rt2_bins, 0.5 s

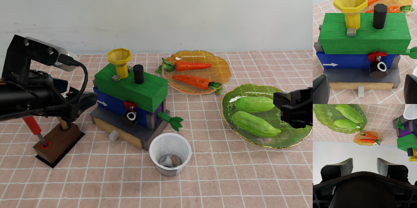R 277 -204 272, 84 13 -53, -16 99 0, 51. L 322 174 250, 70 -43 -57, -52 -85 0, 68. Camera 13 19 529, 70 1 -71, -1 -100 -3

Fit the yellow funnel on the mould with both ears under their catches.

0 128 128 128 128 128 128 124 128 128 128 128 129 128 81
